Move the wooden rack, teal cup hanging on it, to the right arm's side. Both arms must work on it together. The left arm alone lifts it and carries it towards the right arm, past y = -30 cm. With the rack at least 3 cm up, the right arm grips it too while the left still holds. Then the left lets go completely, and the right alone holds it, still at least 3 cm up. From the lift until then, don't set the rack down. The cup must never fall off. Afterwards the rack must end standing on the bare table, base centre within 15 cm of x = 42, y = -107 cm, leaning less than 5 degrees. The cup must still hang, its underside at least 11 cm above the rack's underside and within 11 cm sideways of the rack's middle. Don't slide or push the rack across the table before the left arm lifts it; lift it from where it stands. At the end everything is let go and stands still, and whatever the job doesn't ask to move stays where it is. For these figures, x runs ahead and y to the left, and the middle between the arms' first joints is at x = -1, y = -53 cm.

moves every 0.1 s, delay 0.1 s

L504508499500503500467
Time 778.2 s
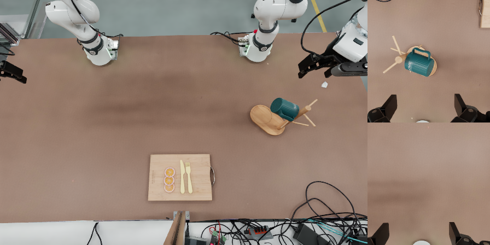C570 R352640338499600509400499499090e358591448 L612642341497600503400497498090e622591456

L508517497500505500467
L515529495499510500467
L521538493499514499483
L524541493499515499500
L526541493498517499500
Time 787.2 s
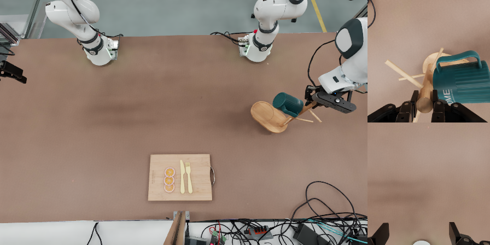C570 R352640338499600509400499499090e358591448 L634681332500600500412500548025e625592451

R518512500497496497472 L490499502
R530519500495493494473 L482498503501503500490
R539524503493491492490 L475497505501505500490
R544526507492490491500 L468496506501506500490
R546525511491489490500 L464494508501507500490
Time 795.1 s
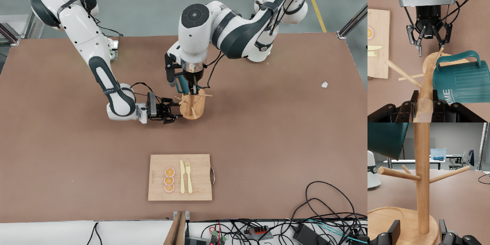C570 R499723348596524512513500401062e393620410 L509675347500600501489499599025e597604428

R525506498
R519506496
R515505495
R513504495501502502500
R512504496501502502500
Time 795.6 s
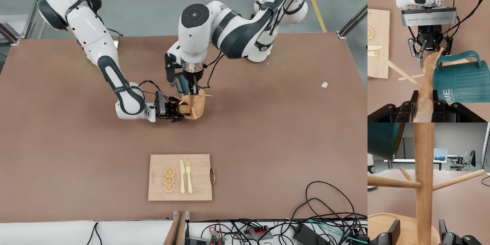C570 R507724349596524513513499401062e397622410 L509675347500600501489499599025e597604428

R511503497502502502500
R510503497502501502500
R510503497502501502500
R508504496502501502500
R506504496502502502500
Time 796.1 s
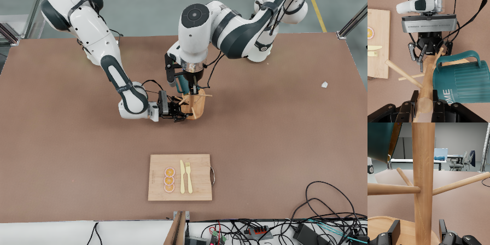C570 R511724349596524512513498401062e398623410 L509675347500600501489499599025e597604428

R504504496502502502500
R502504496502502502500
R502503496502501502500
R502503496502501502460
R502502497502501502460
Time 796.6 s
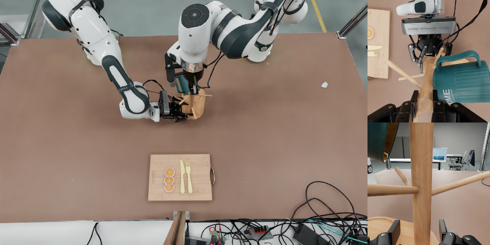C570 R512725349596525512512499401062e399623410 L509675347500600501489499599025e597604428

R501502499501500501460
R500502500500500501460
R499501500500500500472
R499501500500500500475
R499501500500500500475
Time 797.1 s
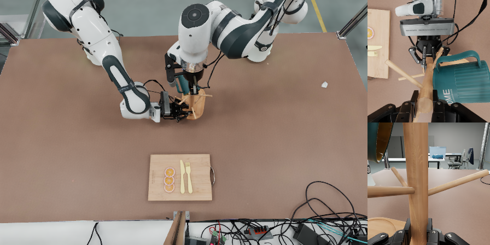C570 R512725348596526511511500401026e399624410 L509675347500600501489499599025e597604428

R499501500500500500475
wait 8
L500500500499500500531
L500500500499500500531
L500500500499500500531
R500498501 L501501501500500500522
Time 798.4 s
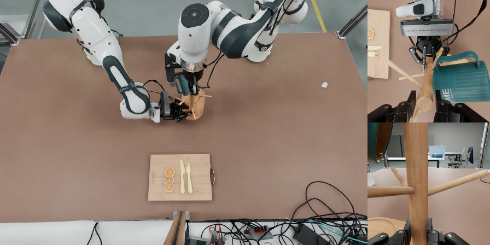C570 R512726348596526511511500401026e399624410 L509675347500600500489500599034e597604428

R502490501 L503505502500500499510
R503485500 L504507502
R503485500 L504507502
R502488501 L503506502
R500492502 L502504501
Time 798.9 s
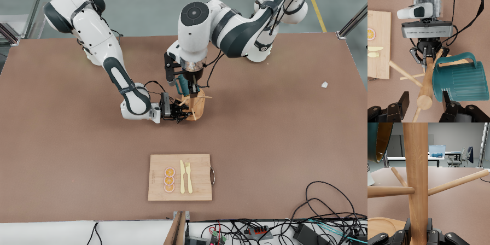C570 R512727348596526511511500401026e399625409 L508674347500600500489500599056e597604428

R498495503 L501502500
R498498503
R497500503
R497501503 L500489500
R497501503 L500479500
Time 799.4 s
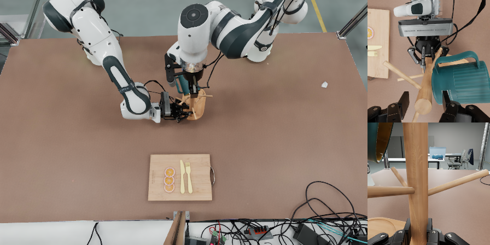C570 R513725348596525511511500401026e399624409 L509675347501600500489500599056e597604428

R493501502 L502468502500500501533
R489500501 L505459506500500500533
R481499499 L511459513500500500533
R473500498 L515462520501501500520
R463500498 L520470526501501501508
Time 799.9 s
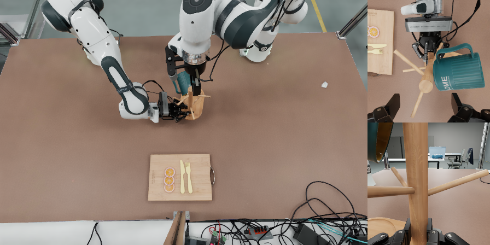C570 R510725348596525511511501401026e398623409 L511665347501600499489502599086e598603430

R456501498 L524476531
R451502498 L523485530503500501500
R448501498 L522490527503500501500
R450501499 L518494524503500501500
R450501499 L513496520503500502500
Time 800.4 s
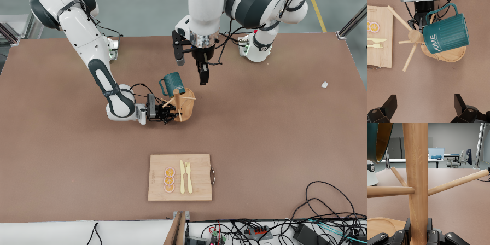C570 R494726346596524510510501401026e391620408 L517657354502600497489503599090e602598438

R451501500 L510497517503500502500
R452501500 L507497514503501502500
R451501499 L504497511503501503500
R451501499 L502498510503501503500
R451501498 L501498508502500503500
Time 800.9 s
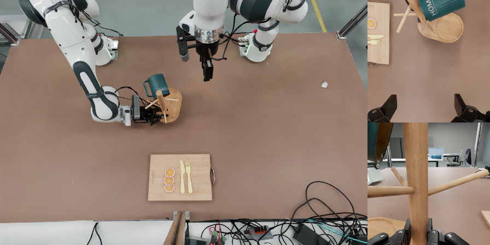C570 R476727345596525510511501401026e385617408 L521656358503600498489502599090e605596442

R451501498 L500498507502500503500
R451501498 L500498507502500503500
R452501498 L499497507502500503500
R451501498 L500498505
R451501497 L500498503
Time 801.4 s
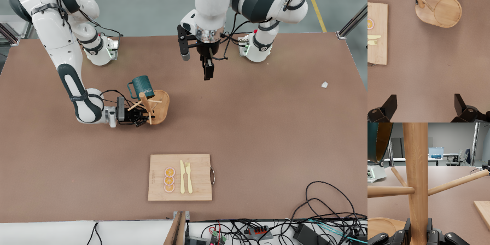C570 R458728343596524510511501401026e378615407 L521656359501600500489500599090e605595443

R452501497 L499499502
R451501497
R451501497 L498501501
R452501497
R451502497
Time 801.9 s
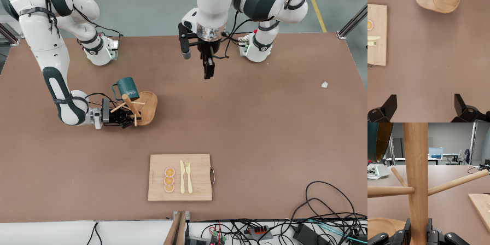C570 R440728342596524510510500401026e372615405 L521656360500600500489500599090e606595444

R451502497
R451503497
R451504497
R450505496
R451507495
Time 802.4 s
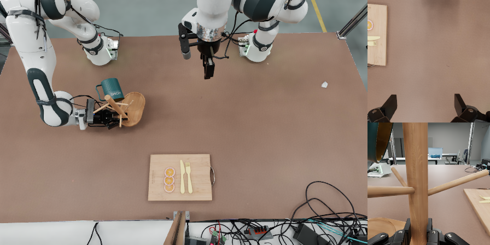C570 R422728341597524510510500400026e365614405 L521656360500600500489500599090e606595444

R451508494
R450509493
R451510491501497501490
R450512490501497501490
R449513489501497502490
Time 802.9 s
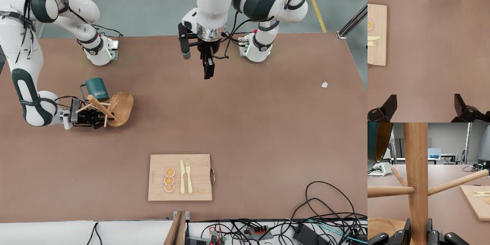C570 R405727340597524509509500400026e358615404 L521656360500600500489500599090e606595444

R450514490500497502490
R449514490500496502490
R448513491500496502490
R449514491501496502490
R448514491501497502490e475524485
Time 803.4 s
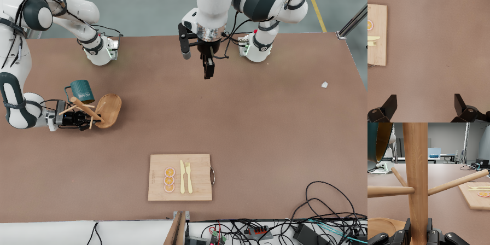C570 R387728338597524508509500400026e351619401 L521656360500600500489500599090e606595444

R447514492501497502490e473525486
R448514492501497501490
R450519492501496501490
R454525492501496501490
R459530493501496501490
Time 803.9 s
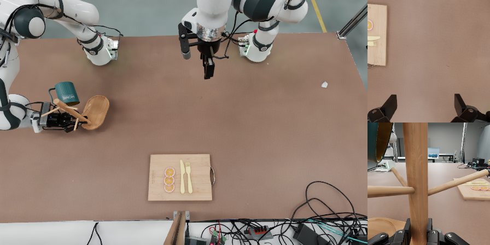C570 R369729337597524507508499400026e343623399 L521656360500600500489500599090e606595444

R471528494501495501490e479532485
R481531496502495501490e481530487
R488530497502495501490
R492530496501496502490
R493527496501496503490
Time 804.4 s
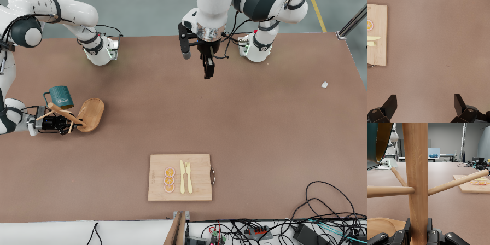C570 R360735336597523508509500400026e336631396 L521656360500600500489500599090e606595444

R494526497501496503490
R495525497501497503490e490518494
R495524497501497503490e488516495
R494523497501497502490
R493522497501498502490
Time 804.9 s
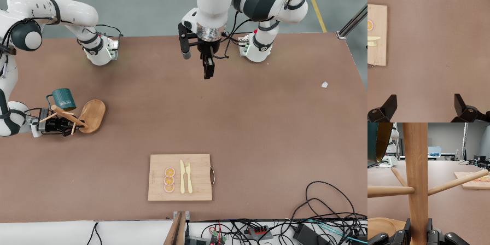C570 R361740336597523509510500400026e334634395 L521656360500600500489500599090e606595444

R493522497501498502490
R494522497501497503490
R495520497501497503490
R496518497501497503490e492513497
R496516498501497503490e492512497
